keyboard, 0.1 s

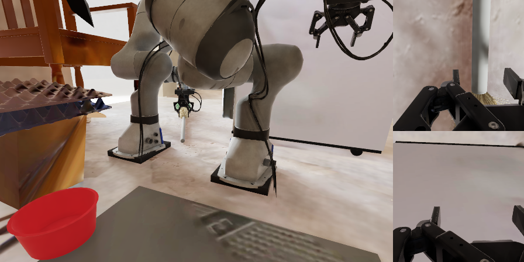R 430 -70 687, 20 88 42, -91 0 42, 87. L -87 303 1369, 0 99 -15, -100 -1 -5, 58. Camera 333, 0 29 96, 100 0 0

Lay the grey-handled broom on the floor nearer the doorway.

L> f3
